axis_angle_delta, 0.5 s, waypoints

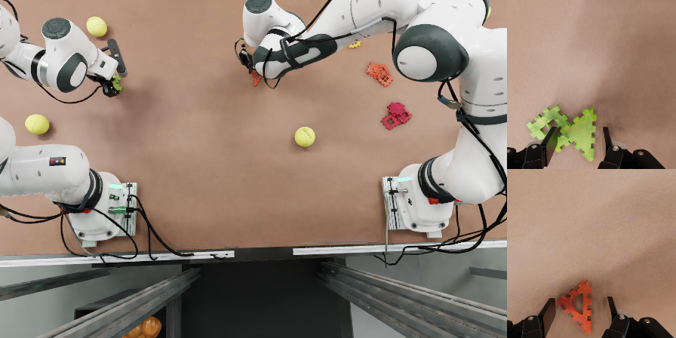R 420 -11 16, -1 -2 -100, -54 -84 2, 61. L 389 517 16, 7 2 -100, -94 -34 -7, 54. Camera -168 23 1052, 22 -1 -97, -3 -100 0

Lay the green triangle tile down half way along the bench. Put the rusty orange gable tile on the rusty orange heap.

right position: 0.4 0.4 -0.4; rotation: 0.65 -0.30 0.69 1.4; gripper: 6.2
left position: 0.3 -0.4 -0.2; rotation: 0.10 -0.29 0.95 0.9; gripper: 5.4
